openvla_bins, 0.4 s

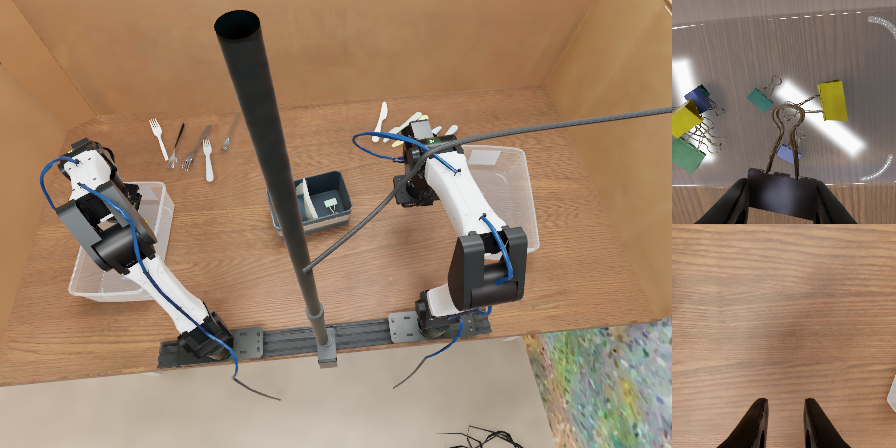R 181 -54 926, 1 32 95, 99 -10 2, 19. L -529 -12 993, -12 50 85, 5 -86 51, 32. Camera 965, -2 -46 -89

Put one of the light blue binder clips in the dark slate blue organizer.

128 128 128 128 128 128 53 129 129 129 128 127 127 76
